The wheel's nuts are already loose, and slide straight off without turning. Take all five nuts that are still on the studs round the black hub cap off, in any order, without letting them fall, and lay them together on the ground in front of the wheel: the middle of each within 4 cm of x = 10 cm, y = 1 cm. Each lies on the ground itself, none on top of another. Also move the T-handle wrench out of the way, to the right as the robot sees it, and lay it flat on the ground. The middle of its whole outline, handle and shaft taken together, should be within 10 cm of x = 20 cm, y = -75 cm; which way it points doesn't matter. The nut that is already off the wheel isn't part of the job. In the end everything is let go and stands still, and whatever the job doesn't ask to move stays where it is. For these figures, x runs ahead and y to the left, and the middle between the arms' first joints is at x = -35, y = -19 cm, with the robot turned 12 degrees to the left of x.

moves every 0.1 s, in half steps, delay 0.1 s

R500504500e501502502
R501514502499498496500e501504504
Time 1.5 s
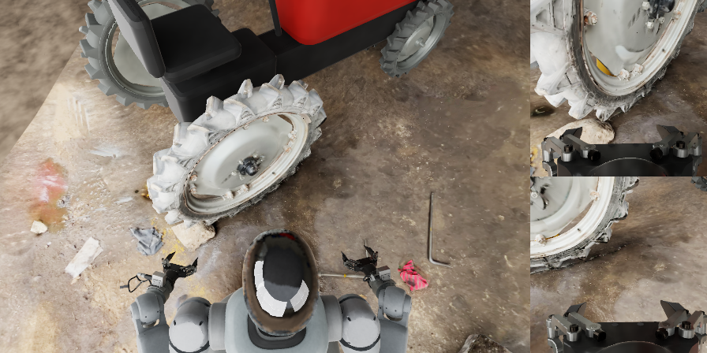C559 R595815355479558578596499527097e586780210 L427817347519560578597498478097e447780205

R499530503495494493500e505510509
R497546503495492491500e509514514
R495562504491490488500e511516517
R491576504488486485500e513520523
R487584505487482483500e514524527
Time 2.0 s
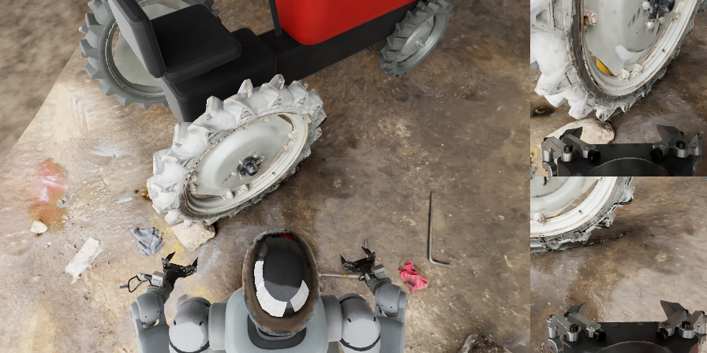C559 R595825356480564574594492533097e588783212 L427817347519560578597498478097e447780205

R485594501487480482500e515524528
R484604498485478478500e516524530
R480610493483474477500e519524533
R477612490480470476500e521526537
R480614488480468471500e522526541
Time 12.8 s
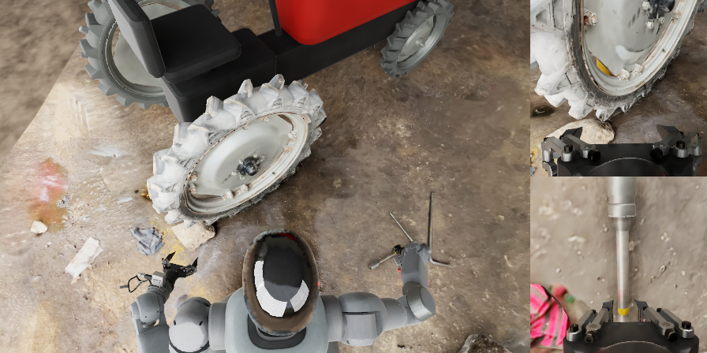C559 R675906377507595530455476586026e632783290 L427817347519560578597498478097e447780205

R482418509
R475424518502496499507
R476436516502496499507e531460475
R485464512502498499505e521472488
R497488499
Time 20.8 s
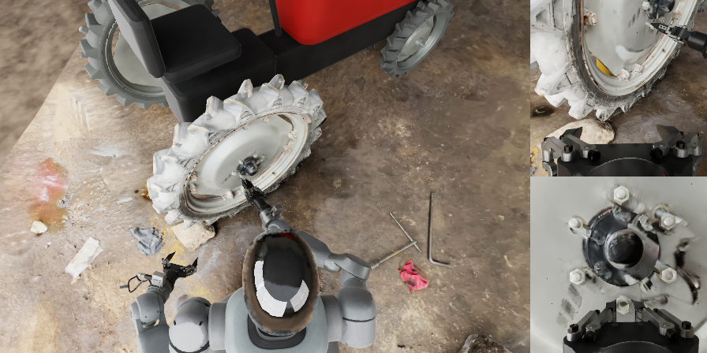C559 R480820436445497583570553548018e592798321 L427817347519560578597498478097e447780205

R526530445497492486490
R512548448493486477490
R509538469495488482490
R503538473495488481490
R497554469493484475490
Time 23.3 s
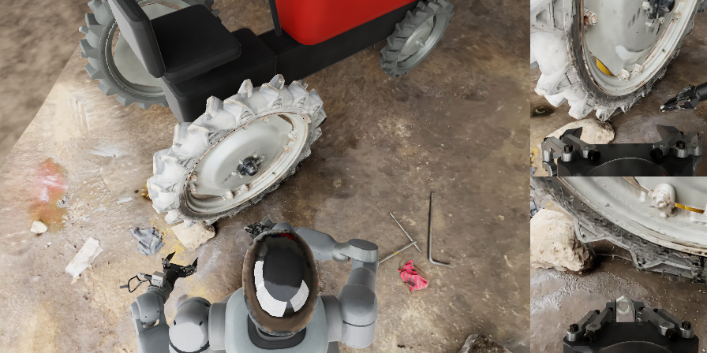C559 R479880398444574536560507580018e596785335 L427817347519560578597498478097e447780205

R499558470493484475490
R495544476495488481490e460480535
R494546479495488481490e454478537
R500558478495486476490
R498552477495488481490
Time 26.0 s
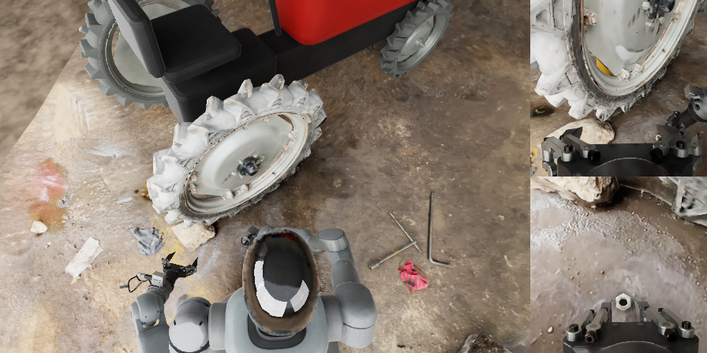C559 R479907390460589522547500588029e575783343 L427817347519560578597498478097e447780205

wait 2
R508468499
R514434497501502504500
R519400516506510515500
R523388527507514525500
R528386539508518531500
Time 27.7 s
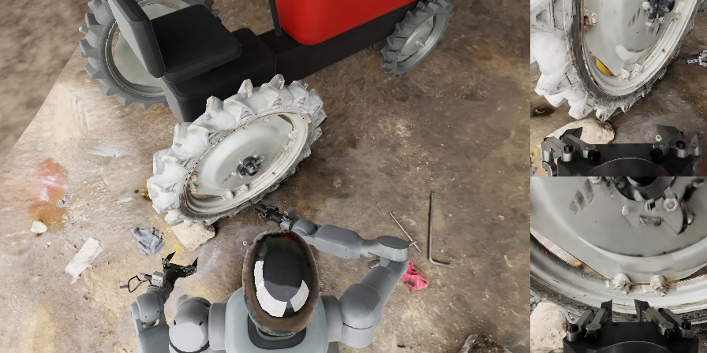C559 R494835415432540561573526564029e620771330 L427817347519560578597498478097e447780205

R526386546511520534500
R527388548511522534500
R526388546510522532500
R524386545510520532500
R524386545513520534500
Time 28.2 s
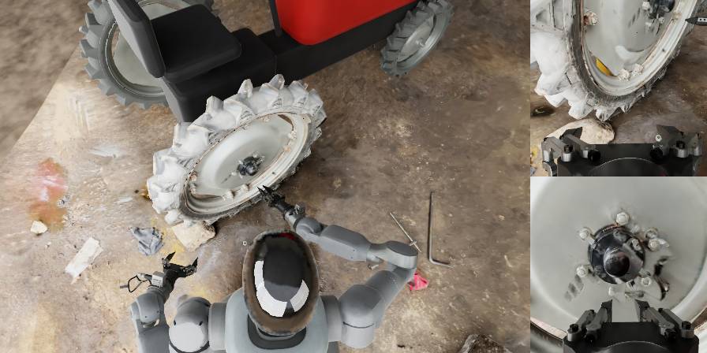C559 R501807427437513576573542553029e623771326 L427817347519560578597498478097e447780205

R513402551511518528500
R500418556507514525500
R481442563505510518500
R476466561504506509500
R479484540
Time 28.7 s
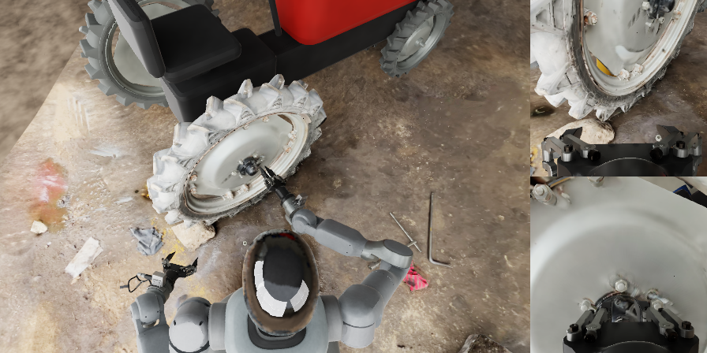C559 R500789440445497583570552548029e618774329 L427817347519560578597498478097e447780205

R482494532
R480498531e471512513
R480496531e471512513
R485496523
R488500520
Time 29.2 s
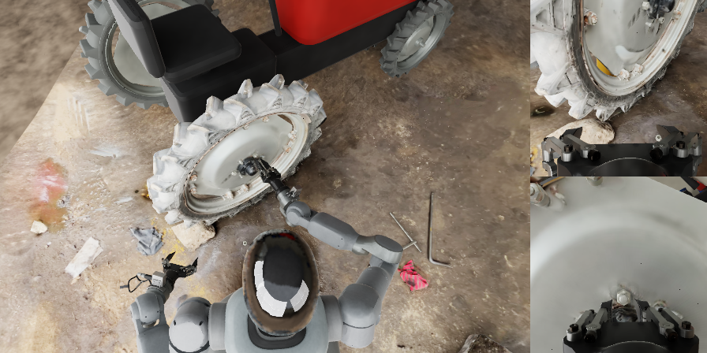C559 R496789446445497584570552548029e612776333 L427817347519560578597498478097e447780205

R490498519
R489498517
R491498514
R491498514
R491498514
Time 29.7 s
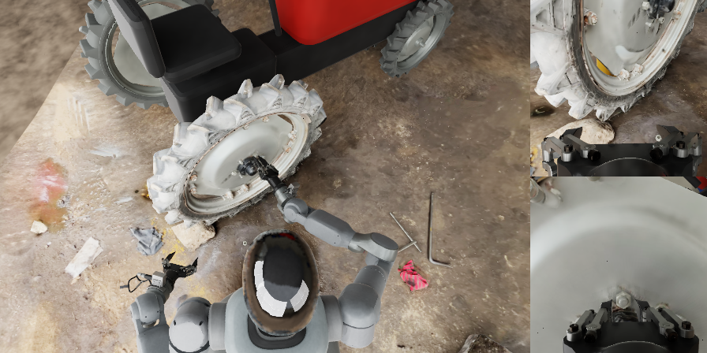C559 R494789450445497583570552548029e609776335 L427817347519560578597498478097e447780205

R492498512
R496498506500500500470
R500498504500500500470
R500498504500500500480
R499498503500500500482
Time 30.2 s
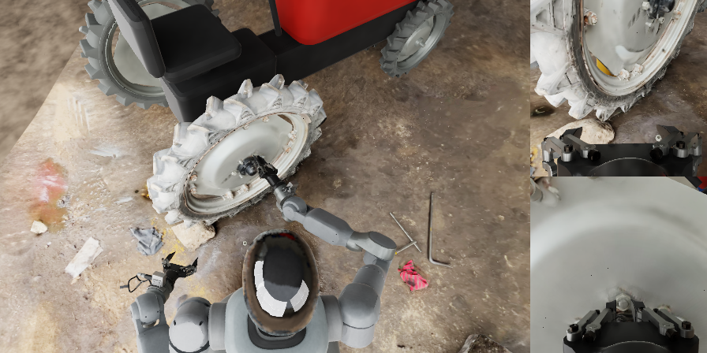C559 R493789451445497584570552548018e608777335 L427817347519560578597498478097e447780205

R499498503500500500482
R499498503500500500482
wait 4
R511498483
R523500465
R533502451
R535502446
R535508441499498498490
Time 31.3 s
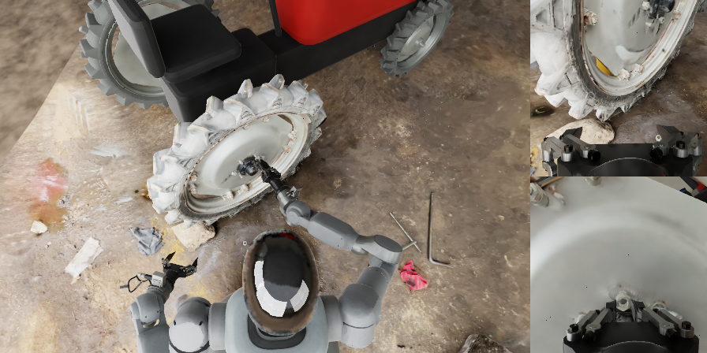C559 R498789443445497584570552548018e615776331 L427817347519560578597498478097e447780205

R536514437499498496490
R525534441496494491490
R513550444494490485490
R508550454496490484490
R498554462495490482490
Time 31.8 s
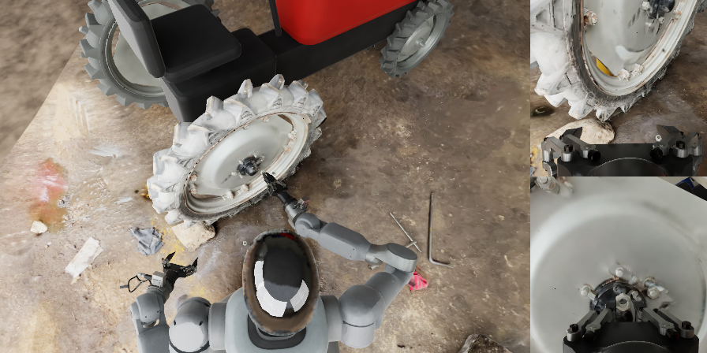C559 R503796431441503581572548550018e623773324 L427817347519560578597498478097e447780205

R489566466492488479490
R487570466492486479490
R492544479497492486490
R495548482496492484490
R491560476493488481490
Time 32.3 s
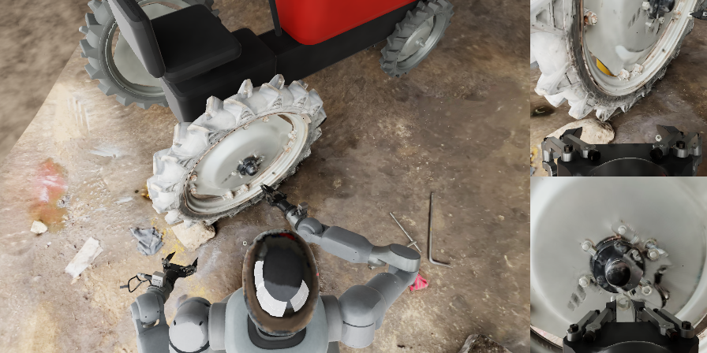C559 R501811423435517574574539555018e625771324 L427817347519560578597498478097e447780205

R489570472492488479490
R495546482497492486490
R493546481496492484490
R488558475495488481490
R486570469492486479490
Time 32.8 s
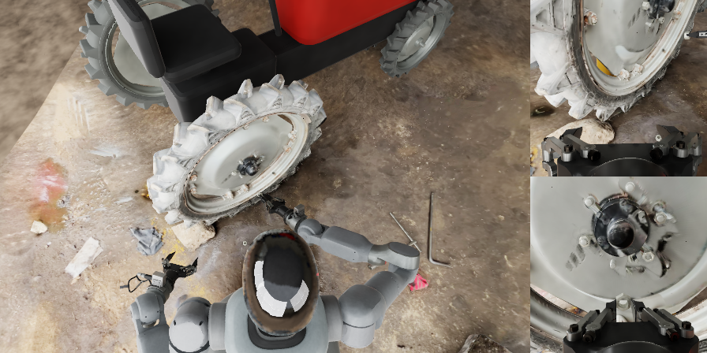C559 R498825417432532566574530561018e625770325 L427817347519560578597498478097e447780205

R490548480495492487490
R491546482497492486490
R488558475495488481490
R487572471491486478490
R490546480495492487490
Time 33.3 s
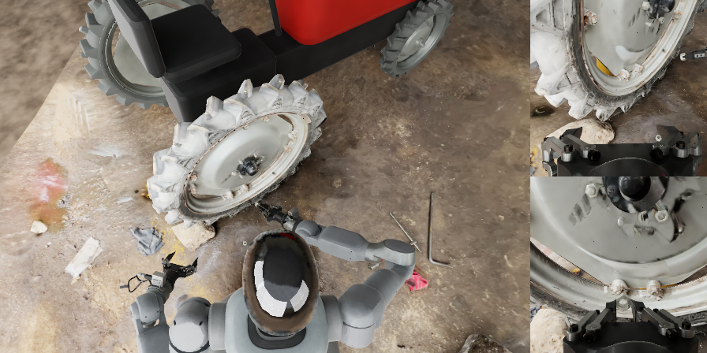C559 R496838412432544559572523566018e622771328 L427817347519560578597498478097e447780205

R490544480497492486490e485510506
R488560475495488481490
R487570471492488479490
R489544483495492487490
R490546480495490487490
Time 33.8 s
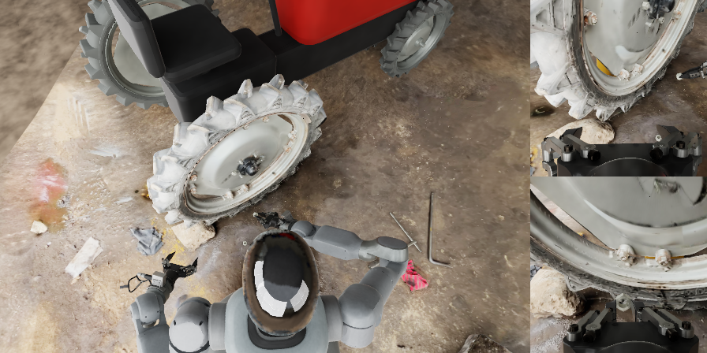C559 R494851406435557550569516571018e618772331 L427817347519560578597498478097e447780205

R489558476495488482490
R486570469494488479490
R487546477495492487490
R488546481495490487490
R491560478495488481490
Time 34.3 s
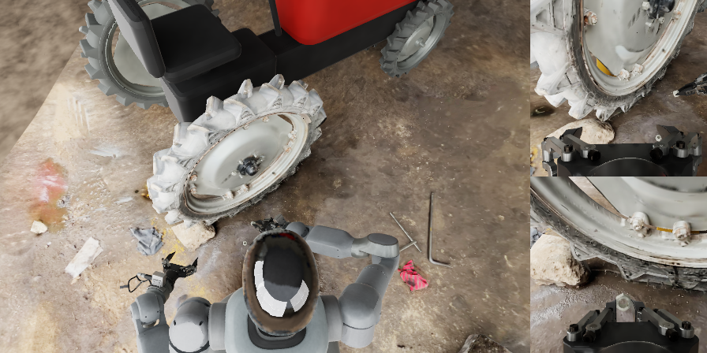C559 R491865400440568541563510577018e611774335 L427817347519560578597498478097e447780205

R487570471493486477490
R488544479497490486490
R488544481497492486490
R491560476495490481490
R484570470492486479490
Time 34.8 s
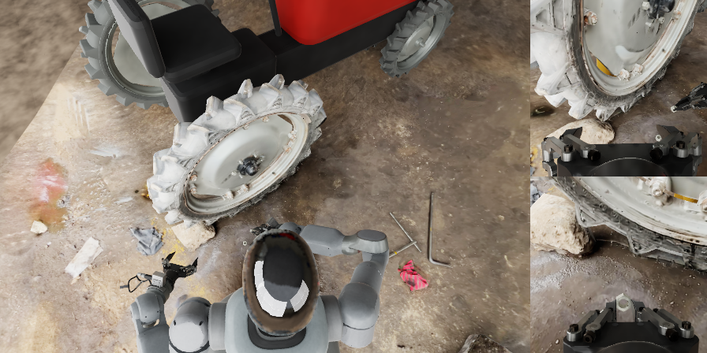C559 R489878395447578533558505581018e603775339 L427817347519560578597498478097e447780205

R487544482495490487490
R492546484497492486490e457494523
R492560479495490482490e444496526
R490566474495488482490
R491542482496492491490
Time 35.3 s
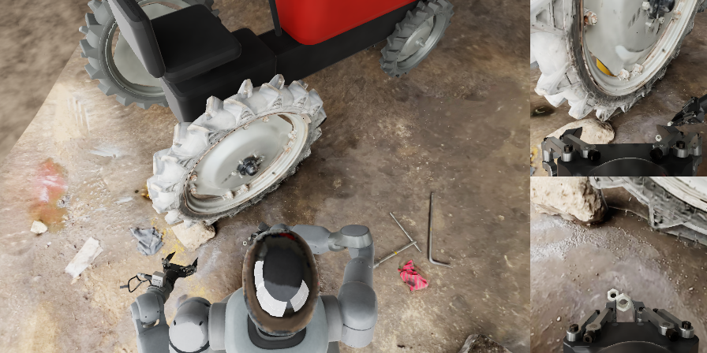C559 R486892389456586525551501586018e592776344 L427817347519560578597498478097e447780205

R496536491498496494490
R500540496500498494490
R500540494e468504506
R497532493499498498490e471500509
R502518499
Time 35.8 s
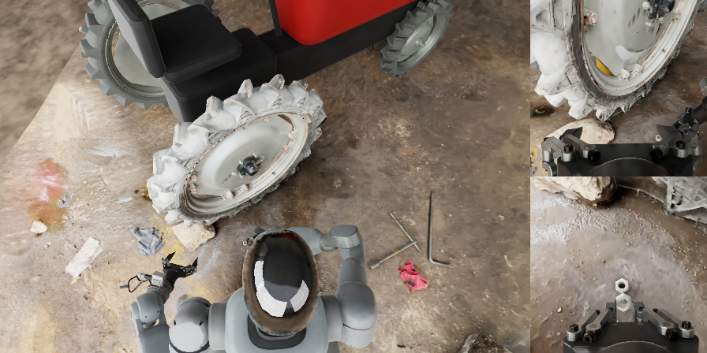C559 R485902386460589522548500588018e583778345 L427817347519560578597498478097e447780205

R501516502
R498516501
R499518498
R500516496
R499516498
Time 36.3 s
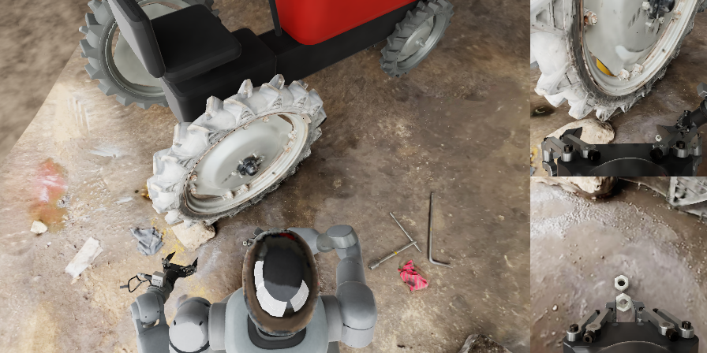C559 R486905387460589522548500588018e581779345 L427817347519560578597498478097e447780205

R499516498
R500514500
R500508500
hold
hold
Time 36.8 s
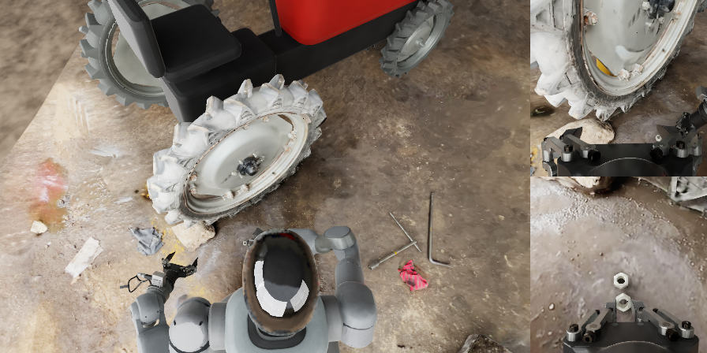C559 R486907387460589522548500588018e579780345 L427817347519560578597498478097e447780205

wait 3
R499500498499498498514
R499500498499498498512
R500500500500500500510
hold
hold
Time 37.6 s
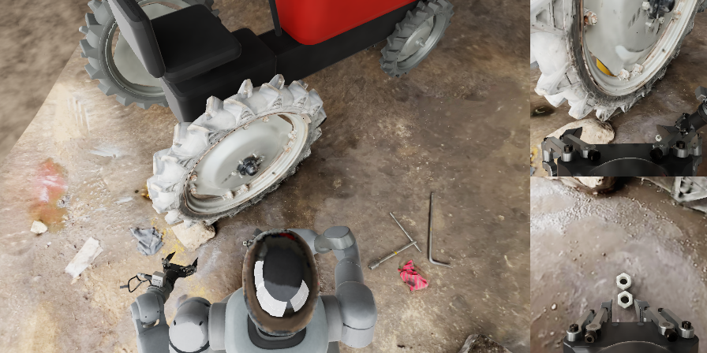C559 R485908386460589521547500588029e580779345 L427817347519560578597498478097e447780205

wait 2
R509468501
R515436501503500501500
R515408522516502509500
R516400537527504515500
R517402545531504518500
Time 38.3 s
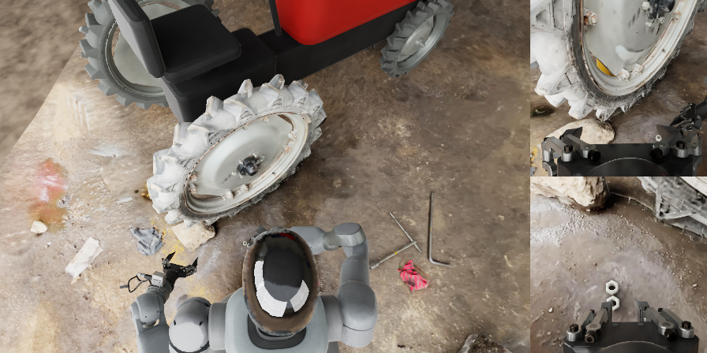C559 R488892391457584532549492587029e590775346 L427817347519560578597498478097e447780205

R516406552532506518500
R515406556534506517500
R514408553534504517500
R515408556534506517500
R516410558532506518500
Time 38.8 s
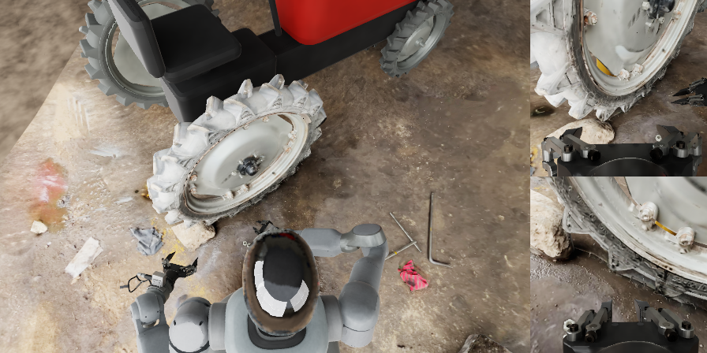C559 R492871405448565556555475580029e603770343 L427817347519560578597498478097e447780205

R513410557532504518500
R517410560534506517500
R517410560534506517500
R516410558534506517500
R518412559534506517500
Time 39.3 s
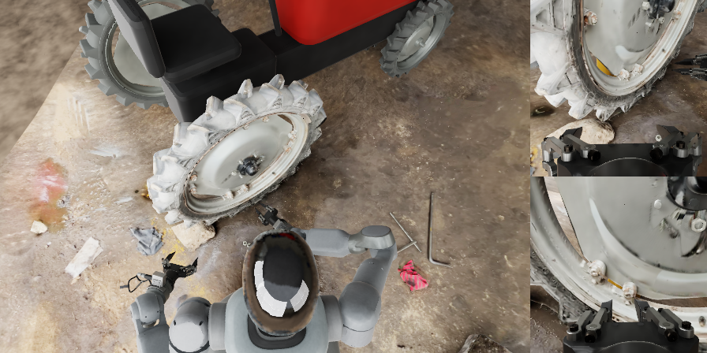C559 R495844422443533575564460566029e609768341 L427817347519560578597498478097e447780205

R519414561534506517500
R518416564534506515500
R514418565532506516500
R497434565527506513500
R485452566519504510500
